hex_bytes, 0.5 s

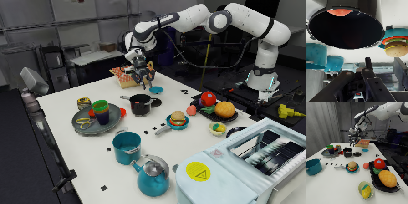R -34 482 1005, 30 60 -74, 92 2 39, 35. Camera 622, 0 50 87, 100 1 0

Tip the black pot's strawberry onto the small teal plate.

8F58439377F57FF809996
